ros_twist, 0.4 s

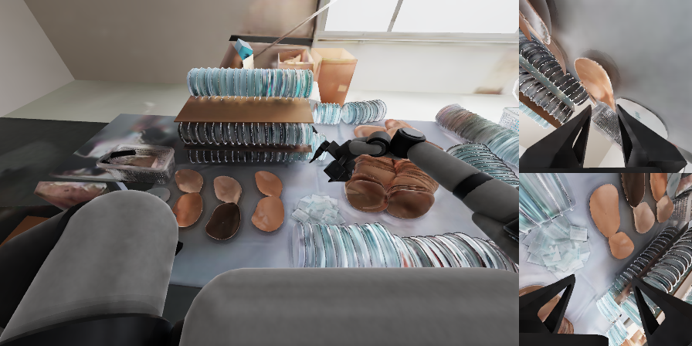R 540 -152 227, 18 47 -86, 51 70 49, 89. L 451 392 60, 77 -15 -61, -40 64 -65, 39. Base. Camera 62 60 699, 70 0 -71, 0 -100 0

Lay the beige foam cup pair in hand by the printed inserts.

right_twist: {linear: {x: 0.000, y: 0.000, z: 0.000}, angular: {x: 0.00, y: 0.00, z: 0.00}}
right_gripper: {position: 0.090}
left_twist: {linear: {x: -0.083, y: 0.025, z: 0.045}, angular: {x: 0.03, y: 0.05, z: -0.01}}
left_gripper: {position: 0.040}
cmd_vel: {linear: {x: 0.000, y: 0.000}, angular: {z: 0.000}}
